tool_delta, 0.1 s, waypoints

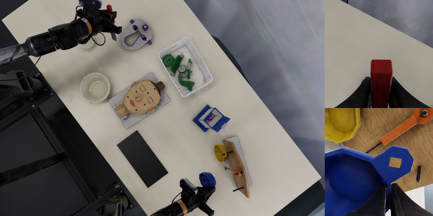R 188 1035 -263, 83 43 35, 55 -69 -46, 4. L -175 916 369, 44 65 61, 88 -18 -44, 14. Camera 1175, 0 100 4, 100 0 0

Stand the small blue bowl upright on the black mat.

R518465487517489503496 L493458494504497501486
